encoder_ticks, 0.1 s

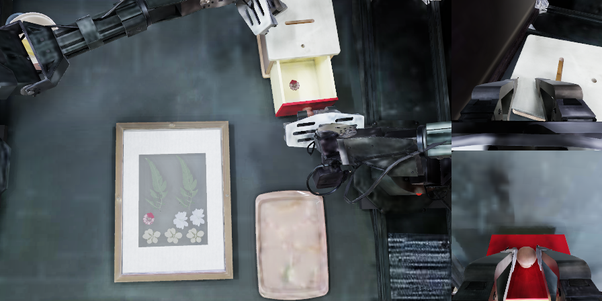R joints -3 -19 58 -33 50 -77, 102 -263 61, 43 6 -90, -12 99 1, 22. L joints 28 52 -47 -7 32 9, 329 -197 122, 30 -73 -62, -93 -38 -1, 24. Camera -79 -55 810, 14 -4 -99, -1 -100 4
2019,1833,2712,1668,2613,1177,22,2369,2645,1517,1968,2415,2150,24

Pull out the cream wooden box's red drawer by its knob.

2035,1828,2725,1677,2615,1184,14,2369,2651,1511,1973,2434,2142,24
